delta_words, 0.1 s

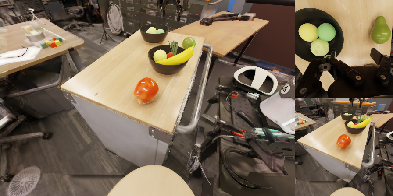R 112 183 688, 1 100 -1, 77 -1 -64, 84. Camera 310, -1 75 67, 100 1 0

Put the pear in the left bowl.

R right 84 down 4 near 48 tipaway 1 ccw 3 open 1
